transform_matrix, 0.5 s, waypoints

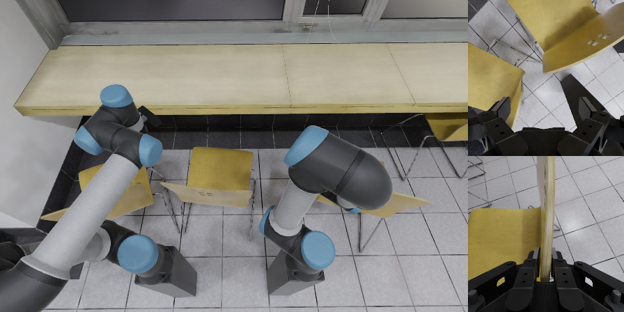R 307 -533 72, -7 -58 -81, -94 31 -13, 12. L 338 299 316, 2 0 -100, -67 -75 -2, 85. Camera -187 -21 1090, 54 0 -84, -2 -100 -1
right matrix: -0.325 -0.943 -0.074 0.307 -0.755 0.306 -0.580 -0.533 0.569 -0.133 -0.811 0.072; gripper: 0.012
left matrix: 0.745 -0.667 0.023 0.338 -0.667 -0.745 0.001 0.299 0.017 -0.016 -1.000 0.316; gripper: 0.085

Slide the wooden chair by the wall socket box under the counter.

right matrix: -0.307 -0.950 -0.063 0.314 -0.763 0.285 -0.580 -0.555 0.569 -0.130 -0.812 0.072; gripper: 0.000
